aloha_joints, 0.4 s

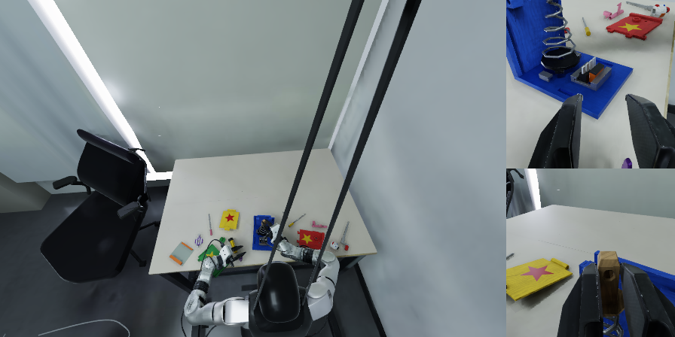R joints -59 -42 80 -2 63 -25 -36, 372 -4 136, 88 47 0, 47 -88 -1, 12. L joints -12 64 -27 6 -53 -18 -50, 262 115 83, 39 -90 -18, -92 -40 0, 28. Camera -77 75 1094, 65 -4 -76, -9 -100 -2
[-0.209, 1.119, -0.476, 0.102, -0.928, -0.322, -0.877, 0.34, -1.029, -0.741, 1.393, -0.030, 1.102, -0.445, -0.634, 0.14]

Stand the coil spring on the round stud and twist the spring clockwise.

[-0.209, 1.119, -0.476, 0.102, -0.928, -0.322, -0.877, 0.32, -1.017, -0.729, 1.397, -0.006, 1.092, -0.459, -0.626, 0.00]
